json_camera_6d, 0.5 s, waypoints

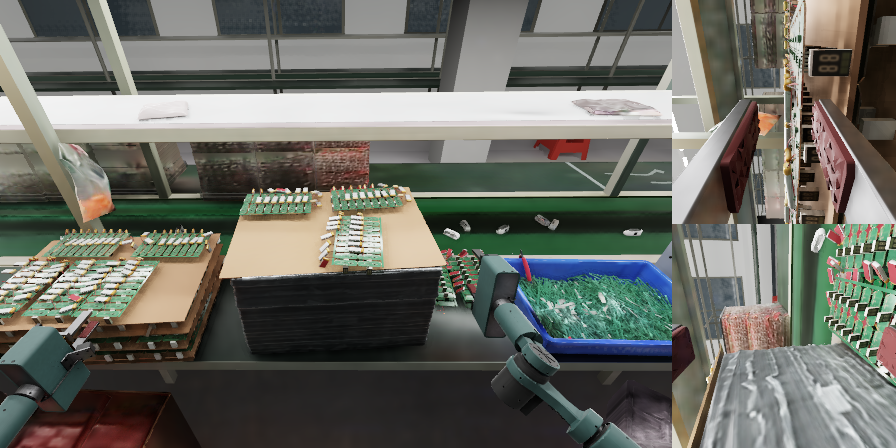R 331 112 765, 3 -36 93, 0 93 36, 85. L -517 204 666, 2 -56 82, 1 83 56, 23. Base. Camera 715, -1 -83 -56
{"right": {"position": [0.331, 0.112, 0.765], "rotation": [1.000, 0.006, -0.028, 0.004, 0.931, 0.364], "gripper": 0.085}, "left": {"position": [-0.517, 0.204, 0.666], "rotation": [1.000, 0.004, -0.027, 0.012, 0.825, 0.565], "gripper": 0.023}, "base": [0.000, 0.000, 0.000]}

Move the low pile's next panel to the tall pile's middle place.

{"right": {"position": [0.331, 0.112, 0.765], "rotation": [1.000, 0.006, -0.028, 0.004, 0.931, 0.364], "gripper": 0.086}, "left": {"position": [-0.517, 0.187, 0.694], "rotation": [1.000, 0.005, -0.026, 0.011, 0.828, 0.561], "gripper": 0.022}, "base": [0.000, 0.000, 0.000]}
